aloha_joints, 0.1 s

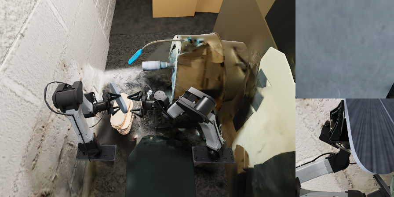R joints 50 124 49 67 -34 107, 252 132 445, 10 99 -12, -38 -7 -92, 98. L joints 13 117 26 42 72 -65, 305 218 370, 41 -88 -24, 44 -3 90, 87. Camera -163 10 1274, 48 3 -88, 2 -100 -2
[0.231, 2.050, 0.446, 0.739, 1.257, -1.127, 0.89, 0.864, 2.167, 0.854, 1.172, -0.601, 1.873, 1.00]

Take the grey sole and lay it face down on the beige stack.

[0.265, 1.995, 0.431, 0.812, 1.322, -1.188, 0.61, 0.857, 2.239, 0.903, 1.241, -0.610, 1.885, 1.00]
